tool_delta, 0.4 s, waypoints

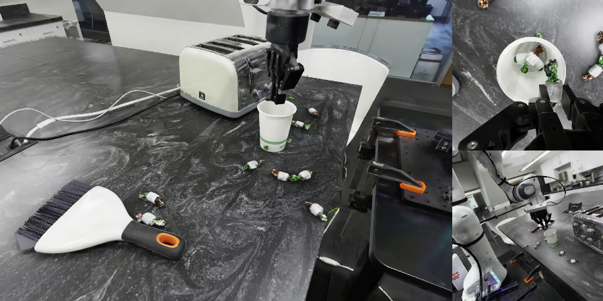R 112 237 522, 1 100 2, 24 1 -97, 20. Camera 385, 0 59 81, 100 0 0

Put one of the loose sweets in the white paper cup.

R505474536499499496480
